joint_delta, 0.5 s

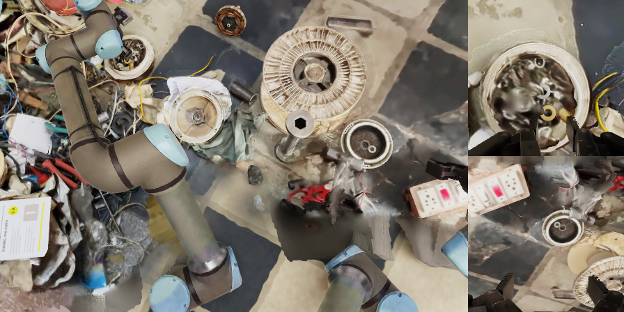R joints 45 -127 111 -95 -71 -40, 372 -361 412, 47 1 -88, 0 100 1, 87. L joints -62 -139 -52 281 90 -111, 773 571 110, 0 0 -100, -64 -76 0, 36. Camera 155 101 1280, 23 5 -97, 7 -100 -4

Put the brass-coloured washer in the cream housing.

R500500500500500500501 L500492498508502391500
